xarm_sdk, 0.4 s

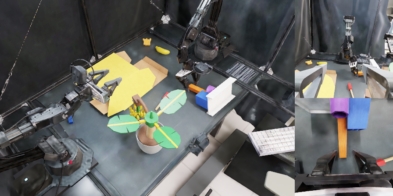R -104 -212 25, -47 5 -88, 7 100 2, 53. L 12 176 305, 4 -100 1, -99 -3 10, 63. Camera -510 512 918, 45 -44 -78, -71 -71 0
right.set_servo_cartesian([-104.3, -212.2, 24.7, 178.7, -28.3, 176.3])
right.set_gripper_position(718)
left.set_servo_cartesian([12.2, 176.2, 304.9, 82.0, -84.4, 10.0])
left.set_gripper_position(850)

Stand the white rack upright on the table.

right.set_servo_cartesian([-107.3, -219.7, 16.8, 179.8, -27.8, 176.1])
right.set_gripper_position(0)
left.set_servo_cartesian([12.2, 176.2, 305.0, 81.5, -84.4, 10.5])
